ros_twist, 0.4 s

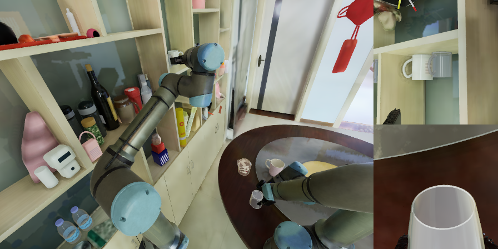R 264 -243 50, -10 56 -82, -98 -18 0, 64. L 431 159 828, 87 46 -17, -47 89 0, 87. Camera -338 -2 977, 82 19 -55, 17 -98 -9

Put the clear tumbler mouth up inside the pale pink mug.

right_twist: {linear: {x: 0.001, y: -0.001, z: 0.070}, angular: {x: -0.02, y: 0.00, z: 0.00}}
right_gripper: {position: 0.023}
left_twist: {linear: {x: 0.000, y: 0.000, z: 0.000}, angular: {x: 0.00, y: 0.00, z: 0.00}}
left_gripper: {position: 0.088}
